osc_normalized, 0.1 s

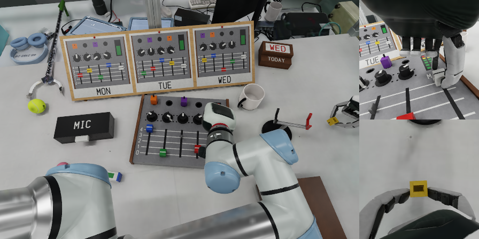R 442 -683 58, -4 50 -87, 100 9 0, 24, tips 26 107 204, 29 145 205, 11 102 144, -14 105 142, -31 108 141. L 450 -192 61, 0 0 -100, 98 -19 0, 47, tips -31 92 214, -34 152 215, -15 98 148, 10 103 143, 26 109 141. Camera 157 -4 779, 46 -5 -89, -12 -99 0

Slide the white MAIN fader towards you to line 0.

[0.000, 0.000, 0.000, 0.000, 0.000, 0.000, 0.75, 0.000, 0.000, 0.000, 0.000, 0.000, 0.000, 0.000, 0.000, 0.000, 0.000, 0.000, 0.000, 0.000, 0.000, 0.000, 0.000, 0.000, 0.000, 0.000, 0.000, 0.000, -0.12, 0.000, 0.000, 0.000, 0.000, 0.000, 0.000, 0.000, 0.000, 0.000, 0.000, 0.000, 0.000, 0.000, 0.000, 0.000]
